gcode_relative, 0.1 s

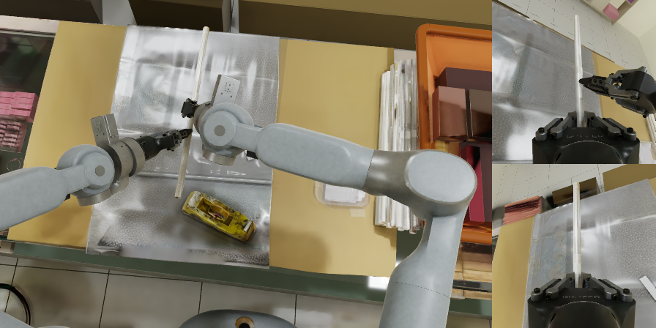R 580 156 159, 51 33 -79, -3 -92 -40, 11. L 520 167 154, 61 -45 -65, -2 -83 56, 14. Camera 103 -9 1155, 33 3 -94, 10 -100 0

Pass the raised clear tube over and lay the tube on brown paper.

T1 G91 G1 X0.0 Y0.0 Z0.0 A0.0 B0.0 C0.0 S23.2
T2 G91 G1 X0.2 Y0.4 Z-0.3 A0.0 B0.1 C0.1 S0.0
